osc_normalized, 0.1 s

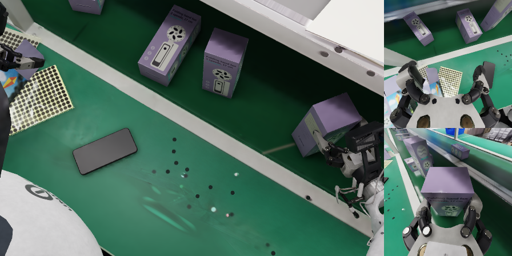R 558 -299 139, 56 79 -26, 81 -58 0, 82. L 351 343 201, 77 -23 -59, -27 -96 2, 120. Camera 162 -191 963, 27 17 -95, 53 -85 0

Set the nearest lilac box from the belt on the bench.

[-0.003, 0.000, 0.029, 0.000, 0.000, 0.000, 0.32, 0.000, 0.000, 0.000, 0.000, 0.000, 0.000, -1.00]
